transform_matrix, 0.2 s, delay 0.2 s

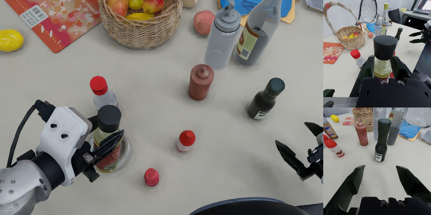R 245 -221 81, 83 35 -43, 39 -92 0, 69. L 261 116 213, 60 -68 -42, -75 -67 2, 31. Camera 99 58 668, 37 -4 -93, -12 -99 0
right matrix: 0.398 0.388 0.831 0.245 0.166 -0.922 0.350 -0.221 0.902 -0.002 -0.431 0.081; gripper: 0.069
left matrix: 0.292 -0.747 0.598 0.261 -0.301 -0.665 -0.684 0.116 0.908 0.020 -0.419 0.213; gripper: 0.031

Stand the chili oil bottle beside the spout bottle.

right matrix: 0.399 0.387 0.831 0.245 0.166 -0.922 0.349 -0.221 0.902 -0.002 -0.432 0.082; gripper: 0.070
left matrix: 0.284 -0.743 0.606 0.262 -0.303 -0.669 -0.679 0.115 0.910 0.009 -0.415 0.216; gripper: 0.021
